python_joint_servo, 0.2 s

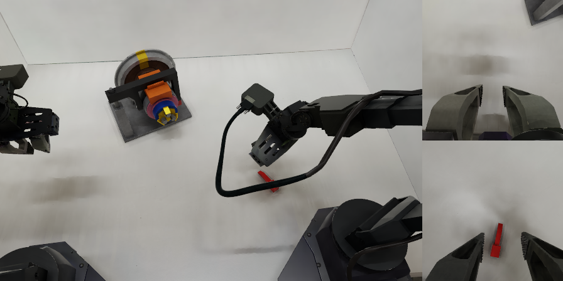R joints 26 -17 62 2 21 -14, 233 -171 142, 34 20 -92, 61 -79 5, 37. L joints 2 -21 46 0 56 2, 258 298 206, 16 1 -99, -2 -100 -1, 27. Camera -119 -3 715, 56 -8 -83, -15 -99 -1
right.servo_j([0.446, -0.291, 1.088, 0.028, 0.365, -0.238])
right.gripper.move(0.037)
left.servo_j([0.039, -0.364, 0.795, -0.005, 0.970, 0.040])
left.gripper.move(0.027)

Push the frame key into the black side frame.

right.servo_j([0.425, -0.200, 1.226, 0.001, 0.147, -0.156])
right.gripper.move(0.038)
left.gripper.move(0.028)
